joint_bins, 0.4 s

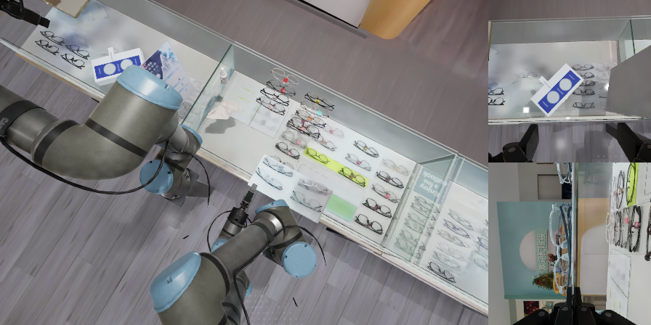R joints 57 -130 -147 -85 55 -90, 151 -36 207, 100 1 0, 0 0 -100, 2. L joints -2 -84 -78 -106 72 88, 232 710 656, 34 0 -94, 0 -100 0, 88. Camera 82 -25 1207, 14 8 -99, 49 -87 0

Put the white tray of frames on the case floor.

123 128 132 123 124 128 0 128 128 128 128 128 128 255
